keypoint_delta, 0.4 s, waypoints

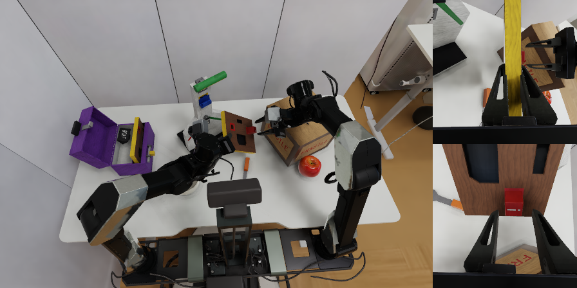R 141 665 467, -76 63 14, -10 -32 94, 41. L 24 624 406, 45 36 82, 77 -62 -15, 16. Camera 829, -2 86 52, 100 2 0

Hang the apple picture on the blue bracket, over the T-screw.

R503494499500501497499498506 L500501500486511503511491498
